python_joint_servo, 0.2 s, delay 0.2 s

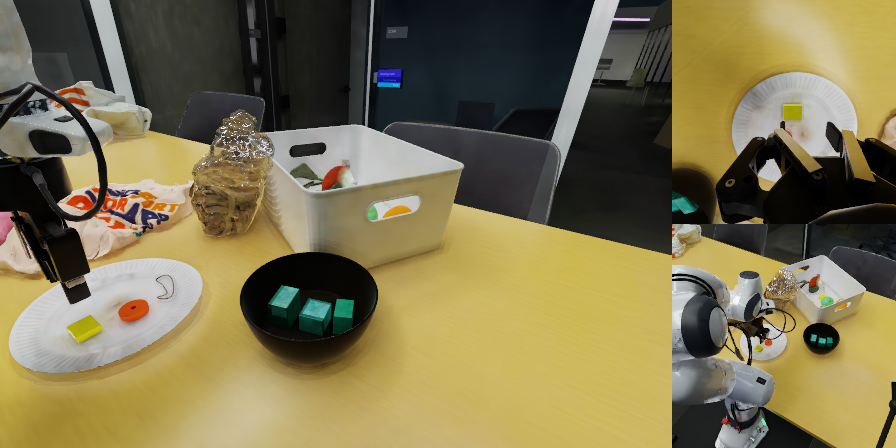R joints 5 -31 18 -167 16 137 17, 299 115 71, -1 2 -100, 15 99 2, 59. Camera 170 -333 332, 78 42 -47, 48 -88 1
arm.servo_j([0.085, -0.543, 0.318, -2.922, 0.280, 2.394, 0.291])
arm.gripper.move(0.059)

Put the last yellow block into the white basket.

arm.servo_j([0.081, -0.574, 0.328, -2.966, 0.270, 2.423, 0.294])
